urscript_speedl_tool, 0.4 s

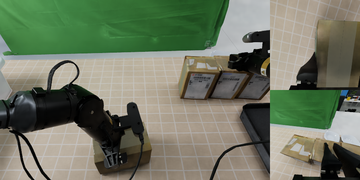R 326 346 446, -13 44 89, 99 -1 15, 22. L -52 451 194, 23 97 7, 24 1 -97, 78. Camera 519, -2 75 67, 100 2 0

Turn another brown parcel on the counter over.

speedl(in_tool([0.000, 0.000, 0.000, 0.00, 0.00, 0.00]), a=5) # right
rq_move(199) # right
speedl(in_tool([0.001, 0.000, 0.001, 0.00, 0.00, 0.00]), a=5) # left
rq_move(97) # left
